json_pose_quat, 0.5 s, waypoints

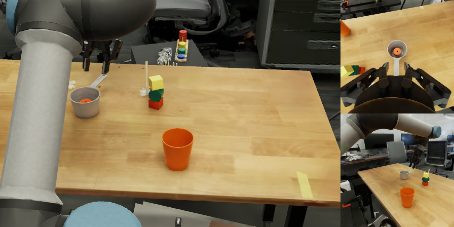R 691 199 107, -46 10 -88, 20 98 0, 48. Camera -432 -143 757, 81 9 -58, 11 -99 0
{"arm": {"position": [0.691, 0.199, 0.107], "rotation": [0.241, -0.099, -0.965, -0.025], "gripper": 0.048}}

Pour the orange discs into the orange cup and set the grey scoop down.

{"arm": {"position": [0.696, 0.198, 0.102], "rotation": [0.259, -0.103, -0.960, -0.029]}}
